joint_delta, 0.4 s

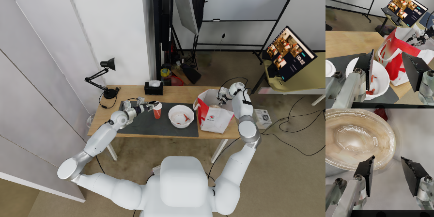R joints 51 58 -104 33 46 -9 -65, 754 -418 215, 41 4 -91, 87 -32 38, 39. L joints -31 -17 49 -107 -119 27 3, 584 127 395, 64 -74 -23, -62 -67 42, 40. Camera -107 64 1179, 63 2 -78, 2 -100 0

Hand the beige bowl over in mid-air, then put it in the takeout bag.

R600425536628465457573501 L500500500500500500500501
